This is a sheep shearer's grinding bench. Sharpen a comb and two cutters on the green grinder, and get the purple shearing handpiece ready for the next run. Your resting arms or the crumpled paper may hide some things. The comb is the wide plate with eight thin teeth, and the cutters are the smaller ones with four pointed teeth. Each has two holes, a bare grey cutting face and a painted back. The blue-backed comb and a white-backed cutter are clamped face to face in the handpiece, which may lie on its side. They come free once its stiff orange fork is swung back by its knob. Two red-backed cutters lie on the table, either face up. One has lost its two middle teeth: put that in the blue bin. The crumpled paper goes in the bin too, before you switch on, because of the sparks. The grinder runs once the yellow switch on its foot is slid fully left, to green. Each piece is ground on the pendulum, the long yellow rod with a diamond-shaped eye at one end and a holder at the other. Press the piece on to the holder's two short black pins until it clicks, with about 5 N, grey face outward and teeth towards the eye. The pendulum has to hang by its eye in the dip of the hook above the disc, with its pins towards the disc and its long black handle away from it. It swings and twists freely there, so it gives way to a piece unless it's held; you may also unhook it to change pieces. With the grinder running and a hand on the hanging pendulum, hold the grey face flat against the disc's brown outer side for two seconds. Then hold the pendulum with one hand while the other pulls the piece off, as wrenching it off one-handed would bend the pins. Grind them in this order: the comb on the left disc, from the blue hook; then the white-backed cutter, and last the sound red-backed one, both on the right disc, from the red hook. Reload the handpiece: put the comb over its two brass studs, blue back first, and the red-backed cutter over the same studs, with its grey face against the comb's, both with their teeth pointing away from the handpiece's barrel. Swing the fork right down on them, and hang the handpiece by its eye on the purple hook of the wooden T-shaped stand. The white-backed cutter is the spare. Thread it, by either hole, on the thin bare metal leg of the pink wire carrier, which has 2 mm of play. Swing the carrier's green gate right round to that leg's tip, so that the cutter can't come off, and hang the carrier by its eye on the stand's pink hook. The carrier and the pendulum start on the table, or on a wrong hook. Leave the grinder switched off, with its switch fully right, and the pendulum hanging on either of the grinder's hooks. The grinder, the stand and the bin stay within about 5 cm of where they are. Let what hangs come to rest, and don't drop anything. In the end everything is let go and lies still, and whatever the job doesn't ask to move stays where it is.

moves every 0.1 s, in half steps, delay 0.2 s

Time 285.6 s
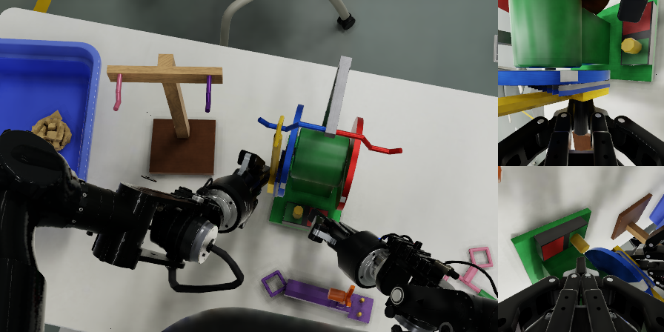C569 R526740322455562565422438505000e587652257 L505733335544570557515432572017e436647300

hold
hold
hold
hold
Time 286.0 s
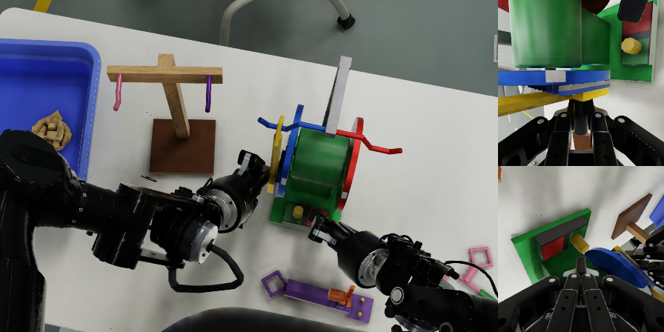C569 R526740322455562565422438505000e587652257 L505733335544570557515432572017e436647300

hold
hold
hold
hold
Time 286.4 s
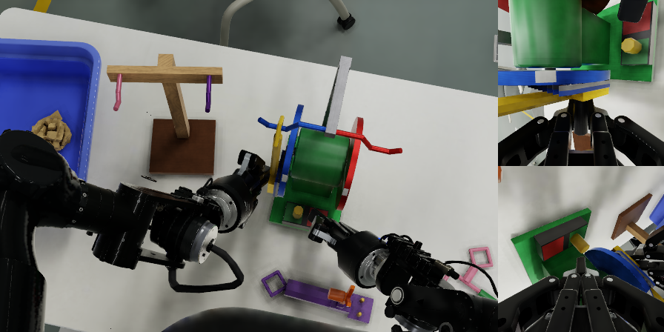C569 R526740322455562565422438505000e587652257 L505733335544570557515432572017e436647300

hold
hold
hold
hold
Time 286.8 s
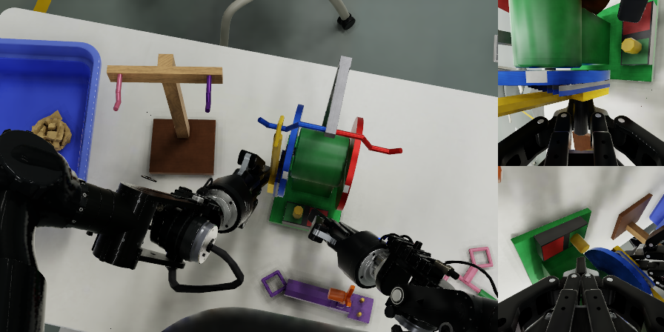C569 R526740322455562565422438505000e587652257 L505733335544570557515432572017e436647300

hold
hold
hold
hold
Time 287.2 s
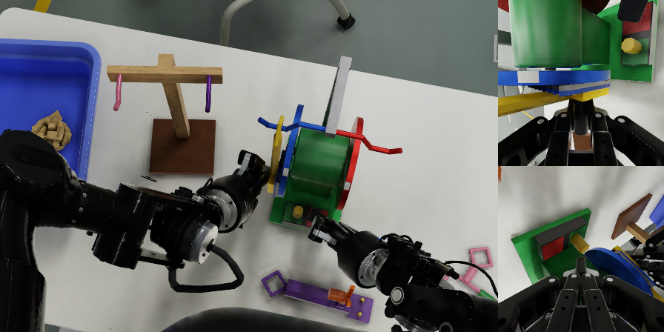C569 R526740322455562565422438505000e587652257 L505733335544570557515432572017e436647300

R502488487498502500540
R505476474495504503540 L504502497
R519466463483516518540 L504502497
R535460460475530527540 L504500497
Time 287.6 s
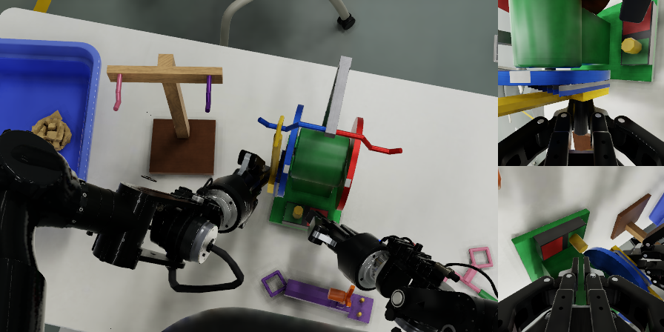C569 R526738320455562564422438506019e589651257 L505733335544570557515432572017e436647300

R544464467468536533536 L503500495
R547472472464538536523 L503502495
R541476480465540538508 L503502495e511490506
R533478479463540538500 L504500497e514490507
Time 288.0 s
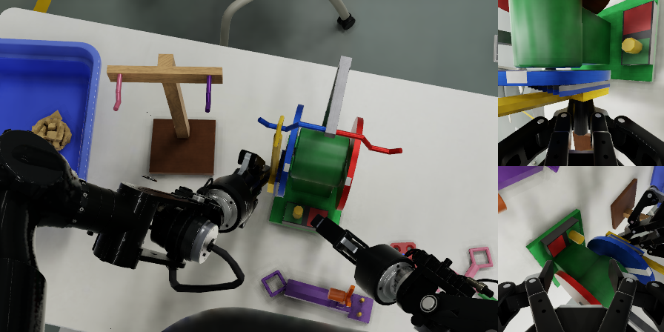C569 R533731313455565561440427534073e599646251 L505733335544570557515432572017e437646300

R516482480461538538500 L504500497
R507486482460536537500 L503500495
R496490478460534537500 L503502495
R491494475460534537500 L503502495
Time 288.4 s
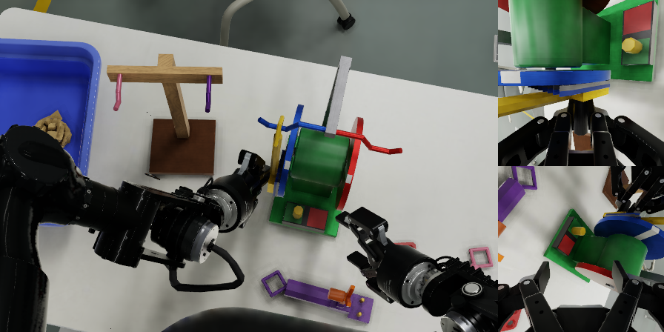C569 R538728309453569555475430567077e606643244 L505733335543570557515432572017e438645301

R488494472459532539500 L504500497
R486492470459532539500 L503500495
R489490474459532539500 L503502495
R486490472459532541500 L503502495e511492504
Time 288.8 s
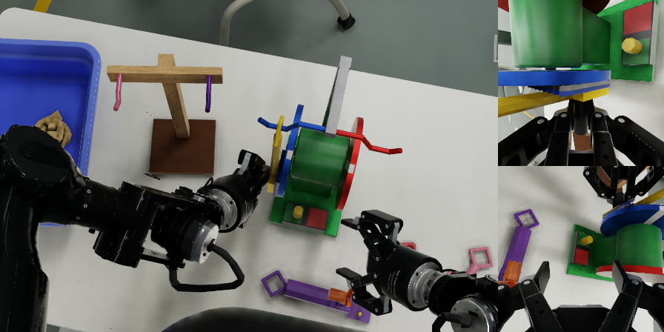C569 R536727303446570547512451587077e608644240 L505733335543570557515432572017e438645301

R493492477466528533500e506514468 L504500497e513492505
R496494478473524526500 L504500497
R496496482479518518500 L503500495
R495498487486510513500 L503502495
